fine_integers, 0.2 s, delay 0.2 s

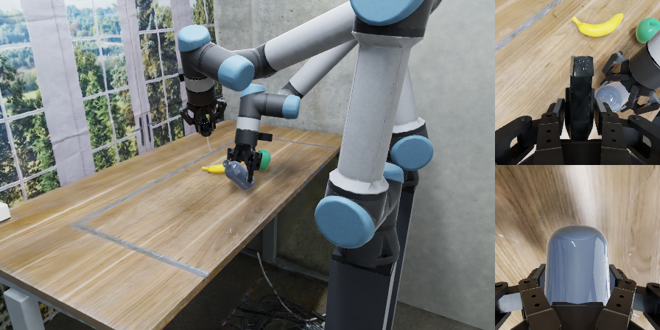R 441 99 63, -2 34 -94, -96 24 11, 59. L 493 216 258, 23 -44 -87, -73 -67 15, 30. Camera -115 1097 541, 44 -82 -36, -88 -47 0
44085,9926,6301,-17712,23198,4236,5869,49283,21616,25810,25399,-10682,5586,2965

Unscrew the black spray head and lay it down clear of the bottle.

45586,9221,6242,-17978,25140,2485,1879,50763,22532,22516,24573,-10517,6417,6
